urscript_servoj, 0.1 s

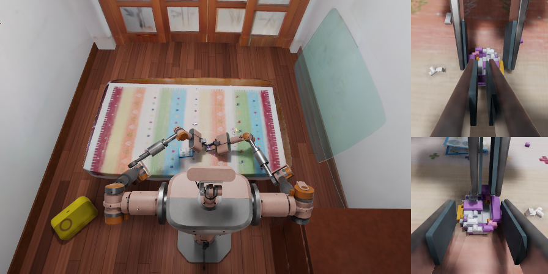R joints 135 -83 -127 -48 85 72 -84, 485 -17 18, -4 82 -57, 100 5 0, 39. L joints -121 -87 146 -81 -50 66 37, 489 9 37, 1 -61 -80, -100 -4 2, 6. Camera -184 26 1425, 48 -1 -88, 1 -100 2
servoj([2.3509, -1.4488, -2.2172, -0.8407, 1.4814, 1.2513, -1.4614]) # right
rq_move(127) # right
servoj([-2.1189, -1.5161, 2.5405, -1.4117, -0.8663, 1.1573, 0.6463]) # left
rq_move(235) # left

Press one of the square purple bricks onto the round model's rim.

rq_move(149) # right
rq_move(251) # left
